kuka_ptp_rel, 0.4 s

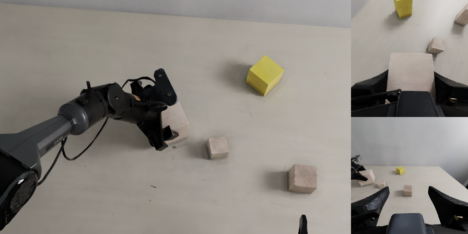R joints 5 1 -1 -5 19 3, 179 -298 183, 97 3 -24, 4 -100 1, 100. L joints -29 120 -76 -40 31 68, 401 28 67, 26 -47 -84, -88 -47 -1, 79. Camera 6 -38 944, 42 5 -91, 11 -99 0

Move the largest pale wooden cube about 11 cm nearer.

L: PTP_REL {A1 0.05, A2 1.09, A3 0.02, A4 -1.48, A5 -0.72, A6 1.44}
L: GRIP(65.5)
